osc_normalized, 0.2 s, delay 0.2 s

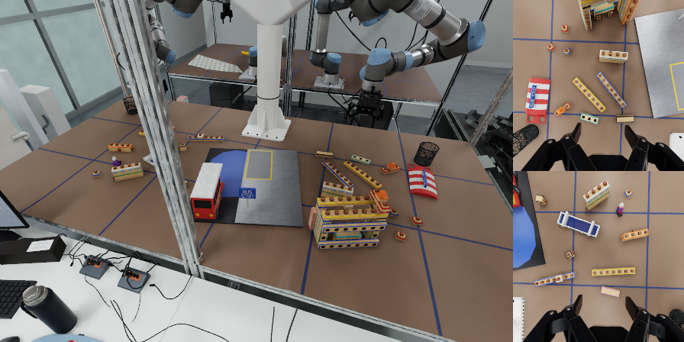R 276 -558 250, 0 1 -100, -1 -100 -1, 87. L 290 513 252, 0 1 -100, -1 -100 -1, 88. Camera 1442 365 842, -75 -23 -62, -29 96 0

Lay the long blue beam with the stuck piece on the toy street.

[-0.012, 0.043, -0.025, -0.021, 0.011, 0.070, -0.22, 0.000, 0.000, 0.000, 0.000, 0.000, 0.000, -1.00]
